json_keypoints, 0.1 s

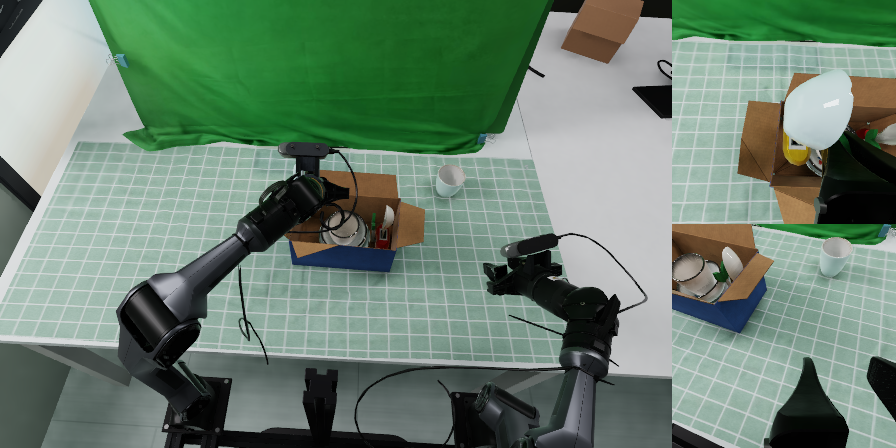R 256 -299 201, 66 26 -71, 35 -94 -1, 47. L 378 83 252, 63 -4 -77, -1 -100 5, 7. Camera -121 29 938, 52 1 -85, 6 -100 3
{"right": {"points": [176.3, -329.5, 285.2, 243.8, -267.0, 201.1, 267.4, -330.2, 200.1]}, "left": {"points": [301.9, 87.6, 345.4, 377.5, 69.0, 253.1, 377.8, 96.0, 251.9]}}

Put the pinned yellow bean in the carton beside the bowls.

{"right": {"points": [176.3, -329.2, 285.3, 243.5, -266.5, 201.0, 267.2, -330.1, 199.9]}, "left": {"points": [307.1, 83.8, 334.7, 382.8, 68.6, 242.3, 383.2, 88.6, 241.5]}}
